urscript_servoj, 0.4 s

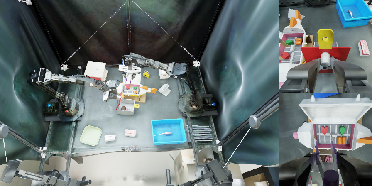R joints -18 25 -33 2 93 80, 134 14 218, 0 9 -100, -11 -99 -9, 34. L joints 5 -21 43 -21 23 27, 3 94 183, -9 -72 -69, -99 13 0, 18. Camera -690 -14 1340, 53 -3 -85, -4 -100 1
servoj([-0.3082, 0.4347, -0.5822, 0.0392, 1.6152, 1.3880]) # right
rq_move(114) # right
servoj([0.0793, -0.3627, 0.7488, -0.3579, 0.4080, 0.4760]) # left
rq_move(181) # left

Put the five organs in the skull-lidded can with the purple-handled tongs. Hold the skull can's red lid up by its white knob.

servoj([-0.3280, 0.5197, -0.7144, 0.0370, 1.6923, 1.3619]) # right
rq_move(125) # right
rq_move(198) # left
